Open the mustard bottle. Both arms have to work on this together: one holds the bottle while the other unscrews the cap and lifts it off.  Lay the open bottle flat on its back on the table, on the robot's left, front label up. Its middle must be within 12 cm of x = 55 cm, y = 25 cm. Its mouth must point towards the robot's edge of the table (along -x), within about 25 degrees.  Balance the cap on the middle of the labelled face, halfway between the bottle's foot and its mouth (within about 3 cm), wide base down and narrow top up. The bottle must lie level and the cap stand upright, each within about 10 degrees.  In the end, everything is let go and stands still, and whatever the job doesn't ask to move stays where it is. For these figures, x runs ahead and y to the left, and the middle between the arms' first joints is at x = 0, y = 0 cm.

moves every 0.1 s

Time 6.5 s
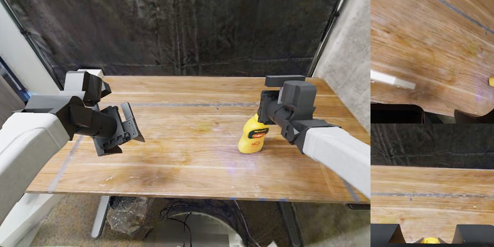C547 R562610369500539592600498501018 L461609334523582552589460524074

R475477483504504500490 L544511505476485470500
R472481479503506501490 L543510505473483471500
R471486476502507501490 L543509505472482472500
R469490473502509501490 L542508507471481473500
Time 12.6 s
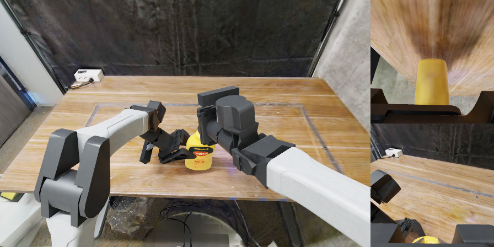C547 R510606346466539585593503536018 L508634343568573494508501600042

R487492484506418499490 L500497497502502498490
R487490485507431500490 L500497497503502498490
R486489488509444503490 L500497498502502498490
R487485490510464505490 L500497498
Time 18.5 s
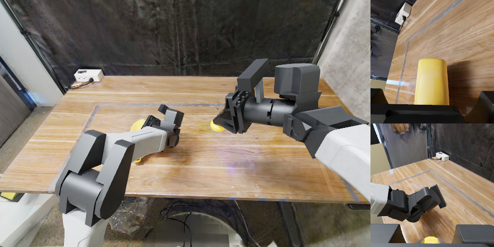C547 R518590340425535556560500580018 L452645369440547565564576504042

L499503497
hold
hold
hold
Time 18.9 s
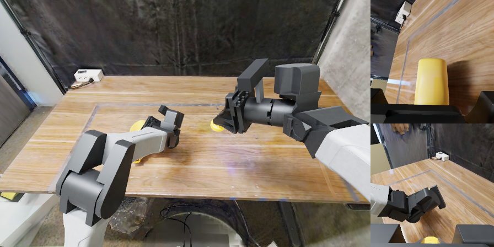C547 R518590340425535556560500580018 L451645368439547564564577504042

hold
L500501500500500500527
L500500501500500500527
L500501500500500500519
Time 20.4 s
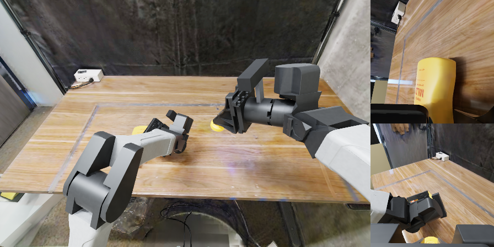C547 R518590340425535556560500580018 L458646364439548563561579498072

L529482500507498496500
L524483499506497496500
L512477493503496492500
L503471488500495487500
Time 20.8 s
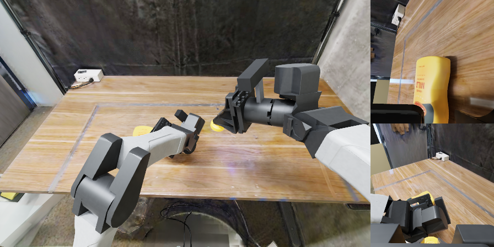C547 R518590340425535556560500580018 L465643360439549562560580496074

R494504501500501500490 L501454486502496477500
R488508502 L506434490507497466500
R476521504499505499490 L499420496512499459500
R463532505497508499490 L488420499513500456500
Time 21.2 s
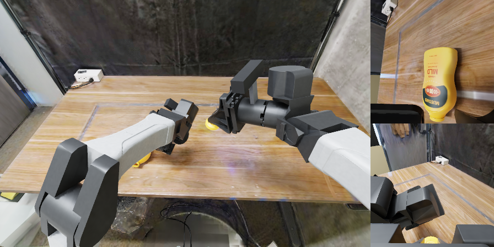C547 R513590341425531558560497580018 L463628353451564559578563496074

R452545507495512499490 L467432487509503457500
R448555511493516498490 L454446472505506459500
R446566514491519497490 L450460456504511463500
R445569516492521497490 L455465448505514465500
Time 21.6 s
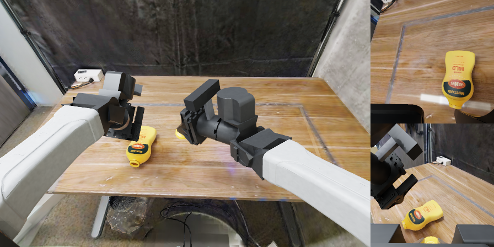C547 R494600342427530562564497577018 L445612346473573562594533502074

R448566517493522497490 L469472446508516470500
R451564517494522497490 L481475448511517475500
R456553518496521498490 L495483458511516481500
R459537520499520500490 L503486470510515486500
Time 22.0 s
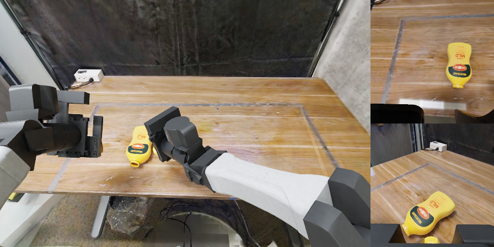C547 R472624344440537571576499565018 L430606328498572569600507496074

R470519518501516501490 L509489484507512490500
R478511516501513501490 L509491492505508494500
R489505514501510501490 L507492496504505496500
R495503511501507501490 L504492495504503497500
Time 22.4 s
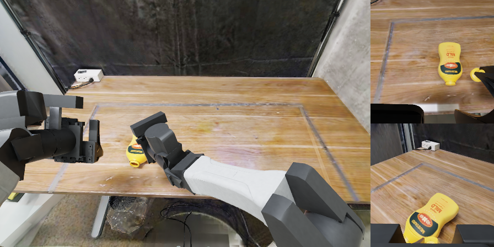C547 R466628347447536577582498557018 L432606326507570571599501489074

R497503508501505500490 L502491495504502498500
R496503506500503500490 L501491496504501498500
R496504505 L501491497503501499500
R495504505 L501495498
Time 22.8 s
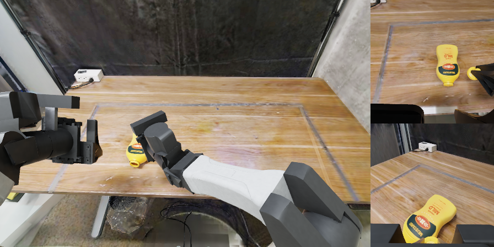C547 R466627348448535578583498556018 L432604325509568573599500488074

R496505503
R498504501
R499502500
hold
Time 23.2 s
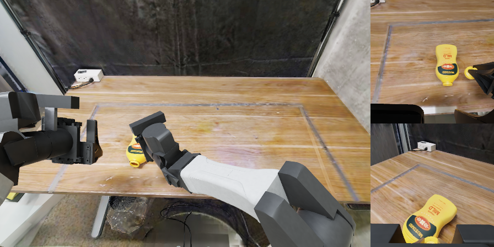C547 R465628349449536579584498555018 L432604325509568572599500488074

hold
hold
hold
hold
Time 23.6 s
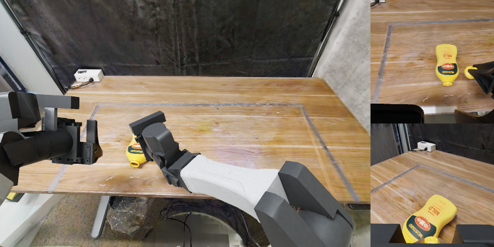C547 R465628349449536579584498555018 L432604325509568572599500488074

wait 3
R494501508
R487502516
R477504530
R472506539
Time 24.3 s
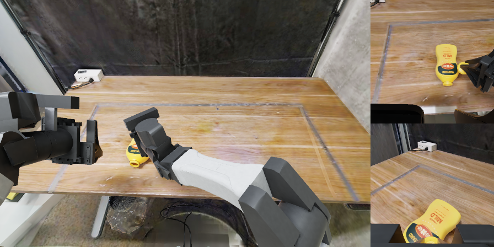C547 R459629355450537578584498555018 L432604325509568572599500488074

R473507537
R478507532
R489509522
R497510515
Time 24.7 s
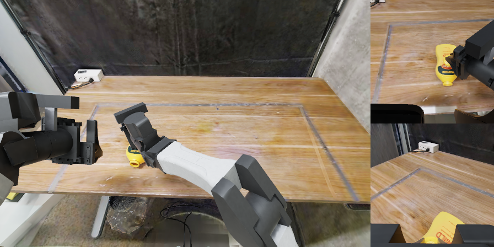C547 R450633363450537578584498555018 L432604325509568572599500488074

R503515511
R504517510
R504515510
R505513508
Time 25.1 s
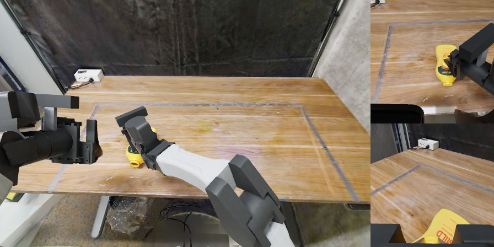C547 R450638364450537578584498555018 L432603325509568573599500488074

R505509507
R506506506
R506505506
R506504506
R506504506
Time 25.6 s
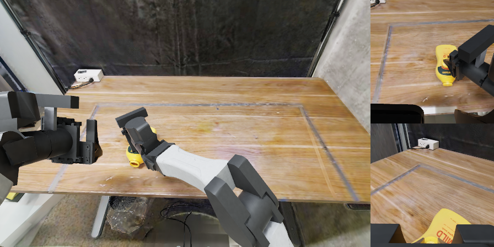C547 R449638364449536578584498555018 L432603325509568573599500488074

R506504506
R506505505
R505506502
R502506499
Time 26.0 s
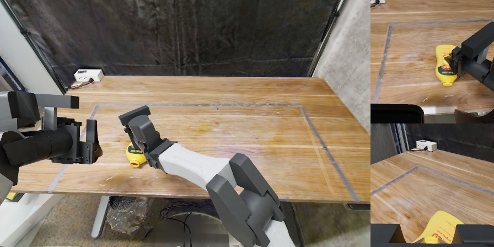C547 R451638366449535579584499554018 L432603325509568573599500488074

R501506497
R501506497
R501504498
R500502498
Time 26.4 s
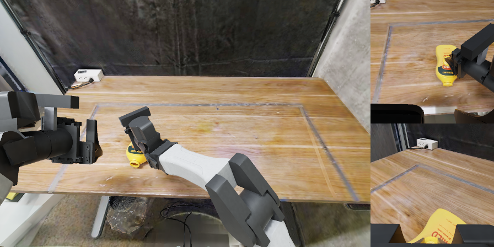C547 R451639366449536578584498555018 L432603325509568573599500488074

hold
hold
hold
hold
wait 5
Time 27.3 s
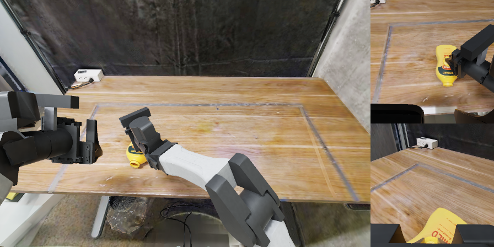C547 R451640366449536578584498555018 L432603325509568573599500488074

R499499500500500500540
R499498500500500500540
R500498500500500500533
R500498501501500500511
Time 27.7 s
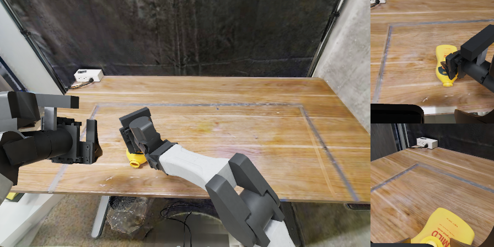C547 R451640366449536578584498555060 L432603325509568573599500488074

hold
hold
hold
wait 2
R499492500502500502500
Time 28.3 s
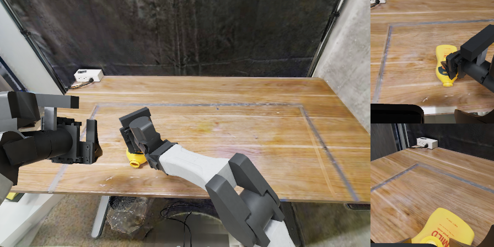C547 R451640366449536578584498555058 L432603325509568573599500488074

R499486500503500503500
R500479499504500503500
R501471499505500504500
R503464498505501504500
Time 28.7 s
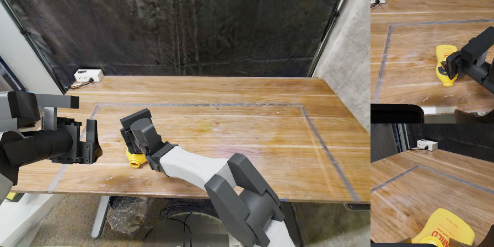C547 R451641366449534579583498555058 L432603325509568573599500488074

R504457495504501504500
R508450490504501504500
R511447486505501504500
R514450481504501504500
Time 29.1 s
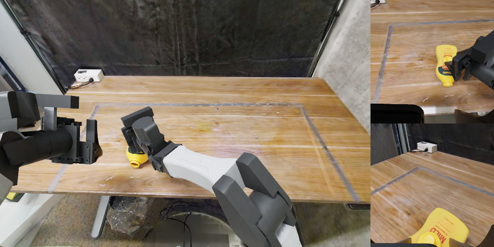C547 R455635363449534579583498555058 L432603325509568573599500488074

R514455479504501503500
R513460478504501503500
R511462479504501503500
R509466483504501504500
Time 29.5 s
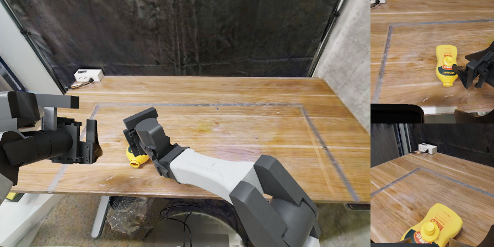C547 R459630356448534579583498556058 L432603325509568573599500488074

R507467488504501504500
R505471493503502503500
R503473496503502503500
R502474497503502503500
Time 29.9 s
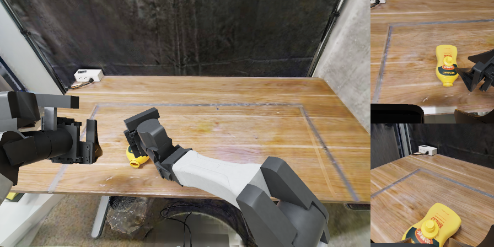C547 R460629354448533579583498555058 L432603325509568573599500488074

R501475497503501503500
R501475497503501503500
R501475497503501503500
R501478497503501503500
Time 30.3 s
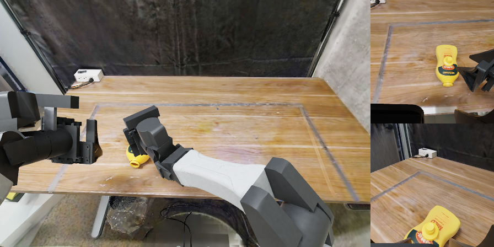C547 R460624354448530580583498555058 L432603325509568573599500488074

R501486498
R501497499
R501504500
R500505500
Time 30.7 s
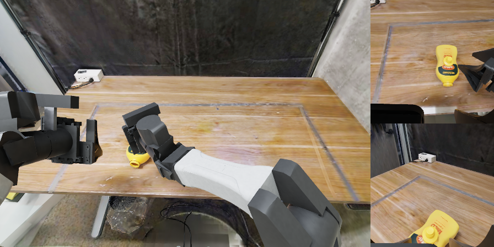C547 R460621353448528581584498554058 L432603325509568573599500488074

R500504500
R499503500
R499503500
R499503501
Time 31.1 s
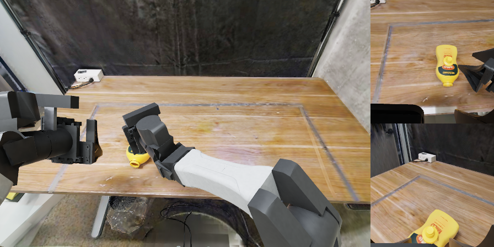C547 R460621353448529581584498554058 L432603325509568573599500488074

R499503501
R499503500
R499503500
R499502501
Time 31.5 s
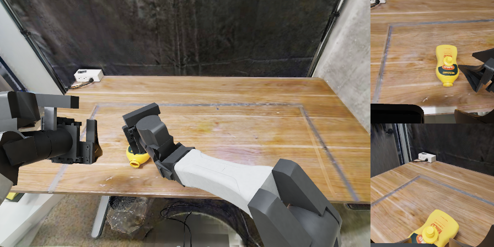C547 R460621353448529581584498554058 L432603325509568573599500488074

R499502501
R499502501
R499502500
R499502500
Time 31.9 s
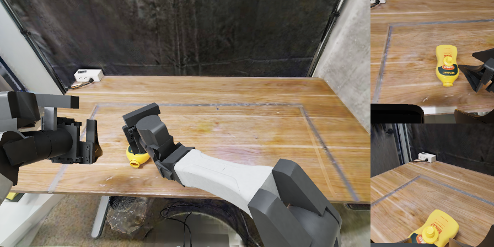C547 R460621353448529581584498554058 L432603325509568573599500488074

R499502500
R500502501
R500502501
R499502500
R499502500
done
